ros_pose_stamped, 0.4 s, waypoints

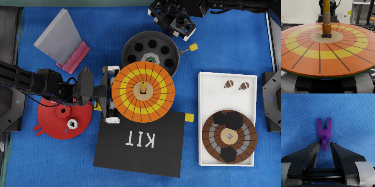R 241 -85 19, 1 1 -100, -62 -78 -1, 19. L -1 3 137, 1 -100 1, -100 -1 1, 7. Camera -141 -7 792, 21 2 -98, 1 -100 -2
right_pose: {position: {x: 0.2407, y: -0.0846, z: 0.0187}, orientation: {x: -0.944, y: 0.331, z: -0.002, w: 0.004}}
right_gripper: {position: 0.0189}
left_pose: {position: {x: -0.0006, y: 0.0030, z: 0.1372}, orientation: {x: 0.503, y: -0.492, z: 0.502, w: 0.504}}
left_gripper: {position: 0.0070}

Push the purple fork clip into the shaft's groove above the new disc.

right_pose: {position: {x: 0.2402, y: -0.0848, z: 0.0186}, orientation: {x: -0.943, y: 0.333, z: -0.002, w: 0.003}}
right_gripper: {position: 0.0000}
left_pose: {position: {x: -0.0006, y: 0.0030, z: 0.1373}, orientation: {x: 0.502, y: -0.492, z: 0.503, w: 0.503}}
left_gripper: {position: 0.0000}
